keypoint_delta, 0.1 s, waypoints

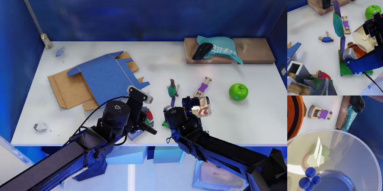R 203 728 448, 44 37 81, -21 -84 50, 76. L 5 631 381, 53 47 71, 81 -1 -59, 0. Camera 854, 0 82 57, 100 0 0

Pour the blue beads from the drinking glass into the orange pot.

R492503500509450519517522478 L501501499497499503497498502
